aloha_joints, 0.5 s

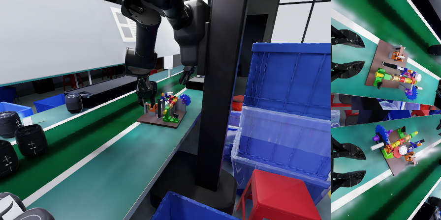R joints 6 -110 68 -125 -34 -18 0, 145 -311 191, 24 53 -81, 91 -42 -1, 31. L joints -59 109 -120 -138 25 7 -11, 147 260 192, 24 -52 -82, -91 -42 0, 39. Camera -341 1039 533, 40 -83 -38, -90 -43 0
[-1.038, 1.906, -2.098, -2.407, 0.441, 0.118, -0.193, 0.37, 0.110, -1.914, 1.189, -2.181, -0.589, -0.319, -0.003, 0.30]

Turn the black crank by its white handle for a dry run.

done
